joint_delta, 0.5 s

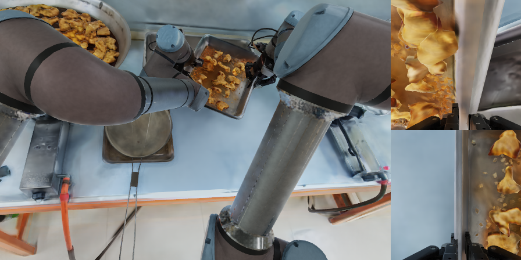R joints 65 -57 91 -125 -82 4, 669 -427 142, 8 12 -99, 47 87 14, 12. L joints 48 -36 73 -167 -86 -16, 773 -189 147, 53 -39 -75, 45 88 -13, 13. Camera -9 6 829, 55 -21 -81, -12 -98 17

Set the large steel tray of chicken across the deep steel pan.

R516549415541500464488 L505515475517528461488
